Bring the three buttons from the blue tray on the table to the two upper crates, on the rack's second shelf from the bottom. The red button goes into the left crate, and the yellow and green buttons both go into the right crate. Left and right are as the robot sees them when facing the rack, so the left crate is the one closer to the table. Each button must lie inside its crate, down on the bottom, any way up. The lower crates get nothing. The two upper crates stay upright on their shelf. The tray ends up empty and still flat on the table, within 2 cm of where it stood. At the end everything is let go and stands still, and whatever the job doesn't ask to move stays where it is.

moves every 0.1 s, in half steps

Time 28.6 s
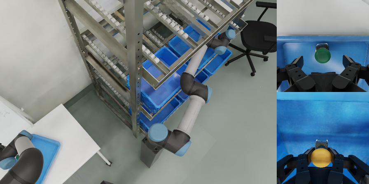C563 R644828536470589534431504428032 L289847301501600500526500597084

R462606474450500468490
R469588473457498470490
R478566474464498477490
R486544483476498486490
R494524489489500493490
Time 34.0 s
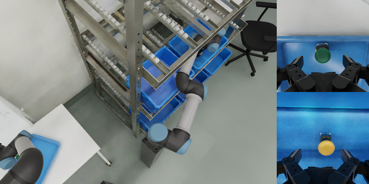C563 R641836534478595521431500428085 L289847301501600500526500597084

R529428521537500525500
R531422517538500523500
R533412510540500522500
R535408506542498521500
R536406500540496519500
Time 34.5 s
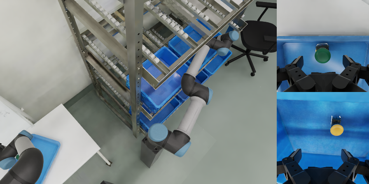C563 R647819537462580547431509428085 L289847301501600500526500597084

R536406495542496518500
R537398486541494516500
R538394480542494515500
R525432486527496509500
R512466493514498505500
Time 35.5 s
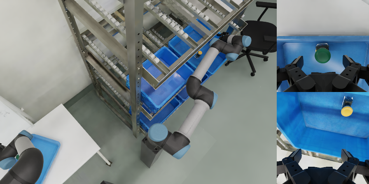C563 R654799535452559565432522430085 L289847301501600500526500597084

hold
hold
L500512500500500500479
L500524500500500500479
L502534499500500500480
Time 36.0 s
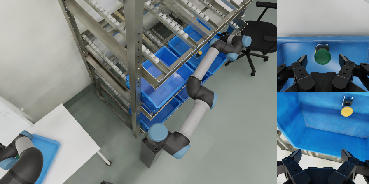C563 R654799535452559565432522430085 L289849301500600500526500597066

L502534499500500500495
L503534498
L502536499
L503526498
L502516499498500501460
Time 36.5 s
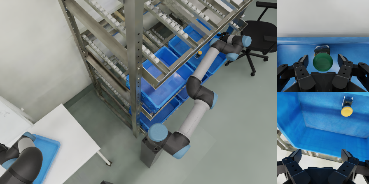C563 R654799535452559565432522430085 L289855301500600500526500597063

L502504499498500501460
L500502500500500500460
L503502500500500500460
L501502502500500500465
L500502500500500500468
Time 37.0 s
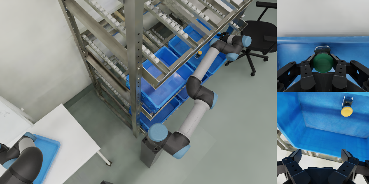C563 R654799535452559565432522430085 L290856300500600500526500597031

L498498501500500500468
L500500500500500500469
hold
hold
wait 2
L500464500
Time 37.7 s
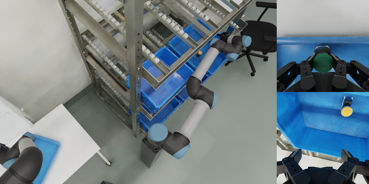C563 R654799535452559565432522430085 L290855300500600500526500597031

L500430500
L504388505
L506374508
L515362519
L521364527
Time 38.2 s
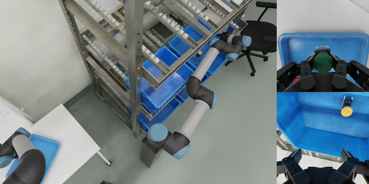C563 R654799535452559565432522430085 L292832302500600500526500597031

L536372543
L545380554
L534424540
L513462520
L500492503
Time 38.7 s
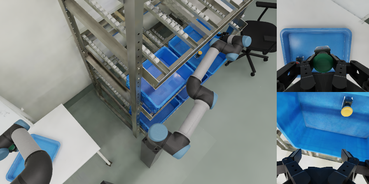C563 R654799535452559565432522430085 L298814309500600500526500597031

L500494503
L501496502
L501496502
L500496500
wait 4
L511506511
L543528535500502500490
L590556570500504500490
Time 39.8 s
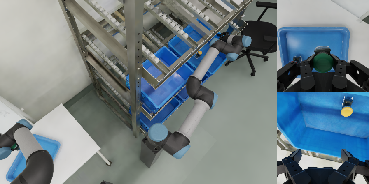C563 R654799535452559565432522430085 L300815311500600500526500597031

L639584594500508500490
L683600601500508500490
L717608592500510500490
L735608568500510500490
L740602538500510500490
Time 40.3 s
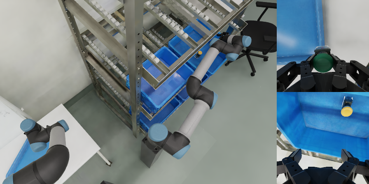C563 R654799535452559565432522430085 L347839332500600500533500594031

L730590506500510500490
L703574481500510500490
L667558467500508500490
L624540464500506500490
L576524474
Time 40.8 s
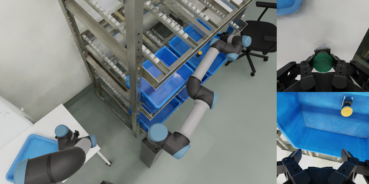C563 R654799535452559565432522430085 L386854327500600500539500592031

L533510487
L508502497
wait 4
L500504497
L500506497
L502508499
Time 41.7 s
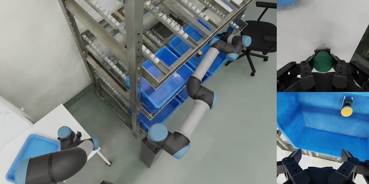C563 R654799535452559565432522430085 L389854326500600500539500592031

L500508500
L500508500
L500508500
L500508500
L499508498
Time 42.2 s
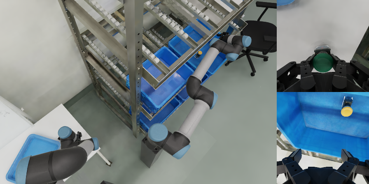C563 R654799535452559565432522430085 L389856327500600500539500592031

L499508498
L500506497
L502508499
L500508500
L500508500
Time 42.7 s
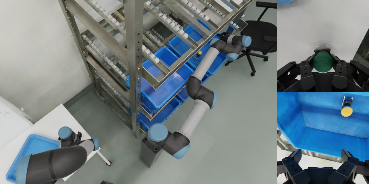C563 R654799535452559565432522430085 L389857326500600500539500592031

L500508500
L500508500
L500508500
L500500500
hold
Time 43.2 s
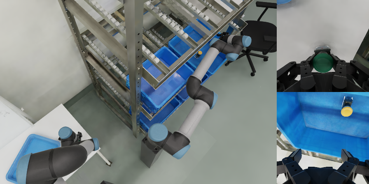C563 R654799535452559565432522430085 L389857327500600500539500592031

hold
hold
hold
L500500500500500500534
L500500500500500500534
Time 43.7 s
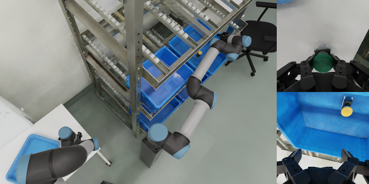C563 R654799535452559565432522430085 L389857326500600500539500592035

L500500500500500500534
L500500500500500500526
L500500500500500500513
hold
hold
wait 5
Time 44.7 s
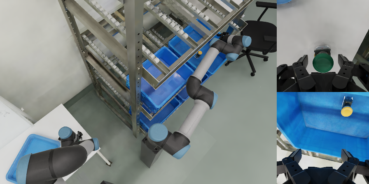C563 R654799535452559565432522430085 L389857326500600500539500592065

L500468500500500500519
L500436500500500500519
L495398496500500500518
L488384491501500502506
L489418493
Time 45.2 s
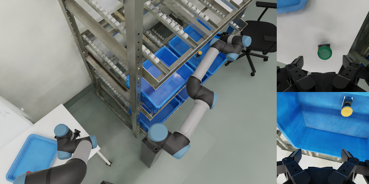C563 R654799535452559565432521430085 L388843325500600499539501592084

L493464498
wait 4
L497498500
L493498498502504499500
L486498498502508499500
L478500497500512500500
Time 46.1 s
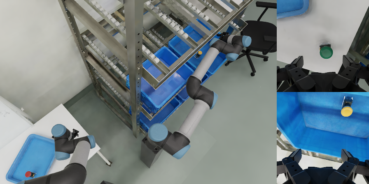C563 R654799535452559565432521430085 L386838325500600501542500591084

L471502495500514500500
L463502491500518500500
L459502489499520498500
L452504487498524501500
L446506483497526500500
